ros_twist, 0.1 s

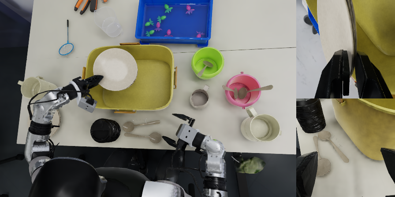R 174 -137 109, 39 86 -33, 91 -42 -2, 83. L 338 104 182, 52 -62 -59, -24 56 -80, 9. Camera 149 -200 874, 16 18 -97, 1 -98 -18

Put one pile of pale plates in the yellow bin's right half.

right_twist: {linear: {x: 0.000, y: 0.000, z: 0.000}, angular: {x: 0.00, y: 0.00, z: 0.00}}
right_gripper: {position: 0.083}
left_twist: {linear: {x: 0.015, y: -0.140, z: -0.051}, angular: {x: 0.21, y: 0.28, z: -0.35}}
left_gripper: {position: 0.000}
